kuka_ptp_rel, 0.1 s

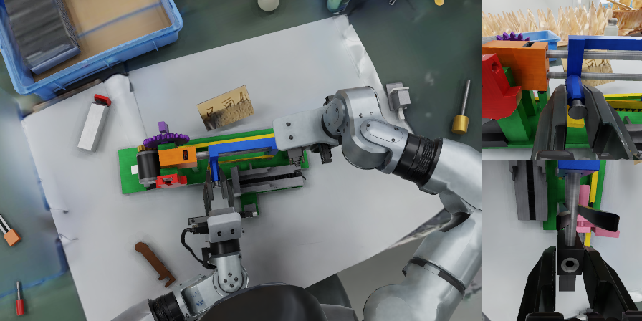R joints -78 -69 60 -15 19 55 72, 275 -162 94, 2 17 -99, 99 -15 0, 20. L joints -32 34 -75 -19 -22 -4 72, 270 13 88, 99 -16 -1, -16 -98 -9, 14. Camera 155 4 824, 17 -5 -98, -30 -95 0

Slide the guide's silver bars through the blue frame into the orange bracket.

R: PTP_REL {A1 -0.15, A2 0.23, A3 0.00, A4 -0.21, A5 0.02, A6 0.48, A7 -0.06}
R: GRIP(0.0)
L: GRIP(0.0)
